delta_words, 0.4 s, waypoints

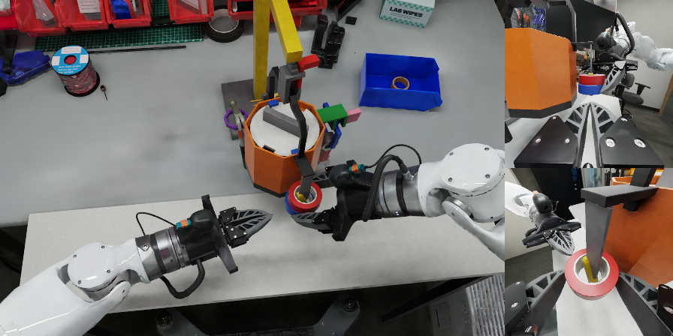R 86 726 289, -78 61 15, 29 14 95, 58. L 28 742 267, 92 5 38, 39 -12 -92, 0. Camera 899, 0 90 44, 100 0 0

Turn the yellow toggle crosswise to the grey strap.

R left 2 up 33 away 5 tipaway 0 close 40 L right 14 down 1 away 5
